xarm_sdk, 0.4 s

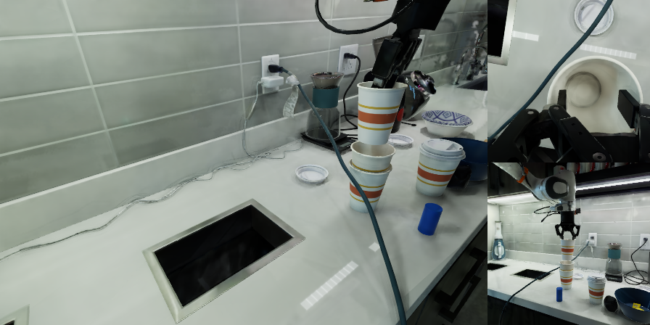R 614 170 274, 15 19 -97, 72 -69 -3, 53. Camera 97 429 397, 89 4 -46, 1 -100 -6
arm.set_servo_cartesian([613.8, 169.9, 274.4, -178.4, -14.0, 46.1])
arm.set_gripper_position(532)

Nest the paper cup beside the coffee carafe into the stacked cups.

arm.set_servo_cartesian([610.2, 172.9, 278.4, -179.8, -14.8, 46.2])
arm.set_gripper_position(529)
